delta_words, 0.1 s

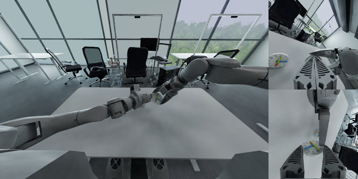R 184 410 451, -30 88 37, -47 -47 75, 95. L 150 382 457, 70 31 65, 64 -67 -36, 0. Base. Camera 576, 0 59 81, 100 0 0

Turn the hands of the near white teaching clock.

R right 0 tipaway 0 close 27 L left 5 up 3 near 6 B500500500
